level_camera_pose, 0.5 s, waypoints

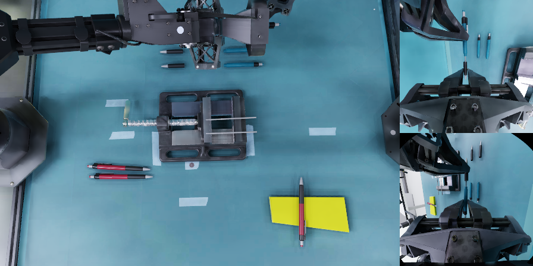R 94 656 380, -32 81 -48, -2 51 86, 9. L 6 661 371, 22 85 48, 0 49 -87, 8. Camera 782, -4 98 22, 100 4 0
R524664345468581452498551586009 L502665343522585548500549413008

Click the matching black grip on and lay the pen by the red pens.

R524664345468581452498551586000 L503665342524584548502549413000
